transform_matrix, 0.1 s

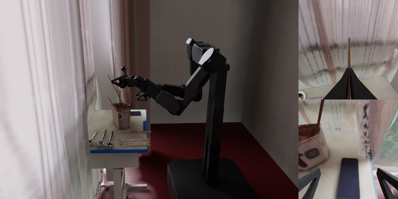R 444 -230 145, 92 1 -38, 2 -100 1, 99. L 623 10 346, 96 -28 -7, -28 -96 1, 3. Camera 549 1788 861, -9 -93 -34, -100 10 0
right matrix: 0.384 0.016 0.923 0.444 0.014 -1.000 0.011 -0.230 0.923 0.009 -0.385 0.145; gripper: 0.099
left matrix: 0.069 -0.277 0.959 0.623 -0.005 -0.961 -0.277 0.010 0.998 0.014 -0.068 0.346; gripper: 0.003

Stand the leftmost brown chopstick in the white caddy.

right matrix: 0.385 0.016 0.923 0.444 0.015 -1.000 0.011 -0.229 0.923 0.009 -0.385 0.148
left matrix: 0.041 -0.296 0.954 0.629 -0.009 -0.955 -0.296 -0.004 0.999 0.003 -0.042 0.305; gripper: 0.000
